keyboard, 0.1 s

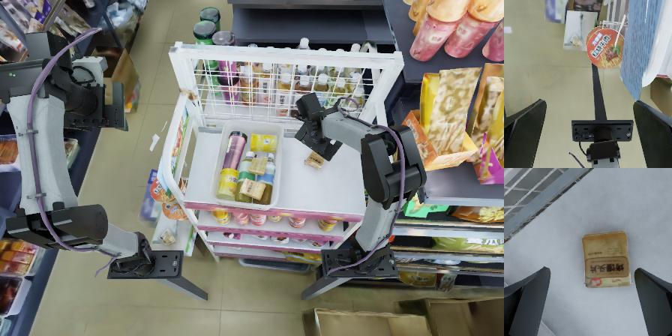R 205 834 532, 30 86 41, 75 5 -66, 86. L -366 567 431, 0 88 48, 100 1 -1, 87. Camera 898, -1 88 48, 100 2 0

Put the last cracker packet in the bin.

-
